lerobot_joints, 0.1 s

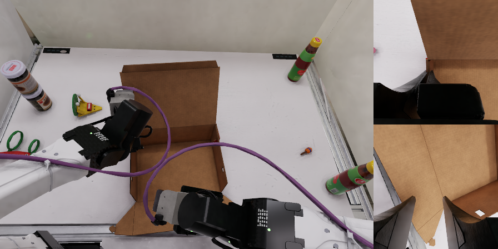R joints 77 69 48 -34 15 -10, 112 -43 113, 37 47 -80, 93 -21 31, 42. L joints -40 83 54 -26 -29 -36, 305 140 103, 69 7 -72, 10 -100 0, 5. Camera -1 5 702, 51 -4 -86, -2 -100 4
{"right_j1.pos": 77.3, "right_j2.pos": 68.7, "right_j3.pos": 47.6, "right_j4.pos": -34.1, "right_j5.pos": 15.2, "right_j6.pos": -10.5, "right_grip.pos": 47, "left_j1.pos": -39.8, "left_j2.pos": 83.0, "left_j3.pos": 54.1, "left_j4.pos": -26.2, "left_j5.pos": -29.3, "left_j6.pos": -35.8, "left_grip.pos": 6}

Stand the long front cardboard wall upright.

{"right_j1.pos": 86.4, "right_j2.pos": 65.4, "right_j3.pos": 42.1, "right_j4.pos": -36.7, "right_j5.pos": 18.1, "right_j6.pos": -13.1, "right_grip.pos": 48, "left_j1.pos": -39.8, "left_j2.pos": 83.0, "left_j3.pos": 54.1, "left_j4.pos": -26.2, "left_j5.pos": -29.3, "left_j6.pos": -35.8, "left_grip.pos": 0}
